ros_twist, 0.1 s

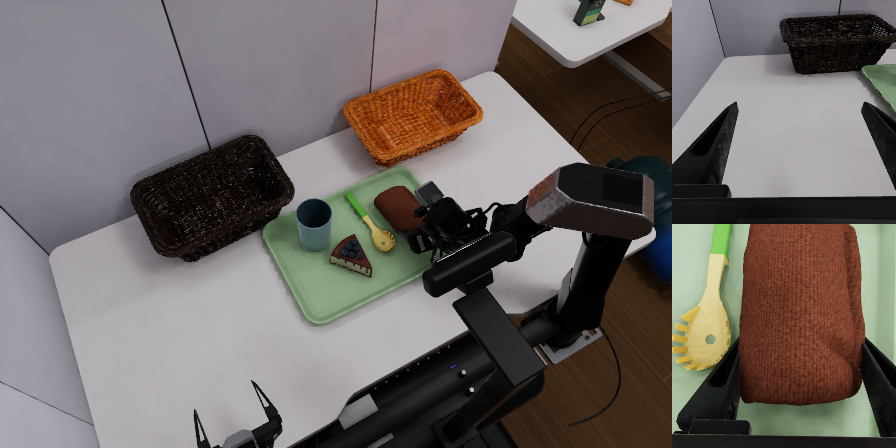R 307 -155 32, 79 8 -61, 10 -99 0, 74. L 124 334 136, 100 0 2, 0 -100 -5, 92. Camera -119 271 970, 46 -25 -85, -48 -88 0

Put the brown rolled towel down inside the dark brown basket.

right_twist: {linear: {x: -0.004, y: 0.031, z: 0.107}, angular: {x: 0.01, y: 0.07, z: 0.28}}
right_gripper: {position: 0.033}
left_twist: {linear: {x: 0.029, y: -0.030, z: 0.035}, angular: {x: 0.46, y: 0.07, z: -0.23}}
left_gripper: {position: 0.092}
